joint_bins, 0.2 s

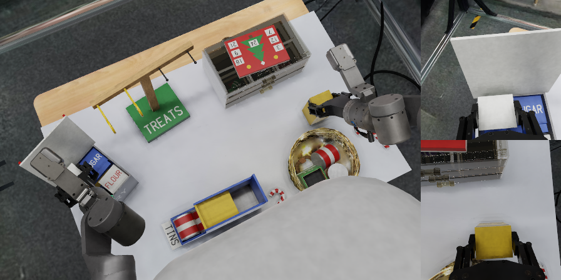R joints 19 74 -78 -102 89 3 -28, 320 -365 86, 50 -2 -86, -3 -100 1, 52. L joints 13 9 19 -103 -39 27 55, 398 230 130, 64 32 -70, 43 -90 -1, 52. Camera 123 31 1012, 24 -12 -96, -44 -90 0

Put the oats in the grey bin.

128 128 128 128 128 128 128 37 126 133 132 132 123 122 129 39
